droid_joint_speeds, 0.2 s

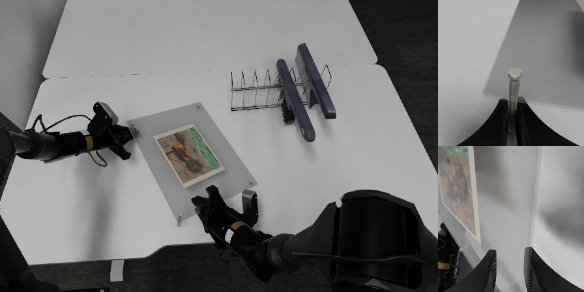R joints 67 119 -34 34 -48 101, 220 43 52, 63 56 -53, -60 -8 -80, 22. L joints 11 133 -64 84 -47 -31, 458 238 24, 51 -63 -58, -80 -60 -5, 6. Camera 16 7 701, 49 -3 -87, -5 -100 0

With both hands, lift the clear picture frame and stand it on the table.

[-1.02, -0.09, 0.09, -1.68, 0.13, 0.18, 0.83, 0.14, -0.13, 0.38, -0.44, 0.02, 0.27, 0.99]
